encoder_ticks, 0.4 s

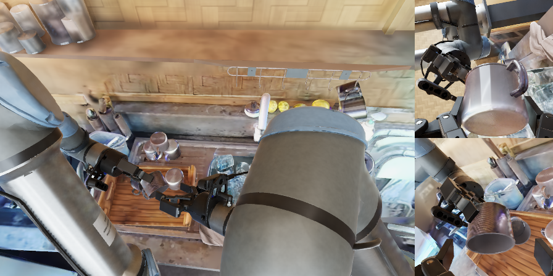R joints -18 -130 -141 72 81 42, 334 170 226, 44 84 -32, 59 -53 -61, 87. L joints -53 -120 -113 -120 57 -84, 360 225 208, -33 -94 -11, 20 4 -98, 67. Camera 70 1 870, 57 10 -82, 11 -99 -5
1845,569,447,2867,2970,2526,87,1449,680,763,687,2702,1088,67

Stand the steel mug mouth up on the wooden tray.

1858,583,437,2867,2958,2530,87,1467,688,748,662,2677,1039,36
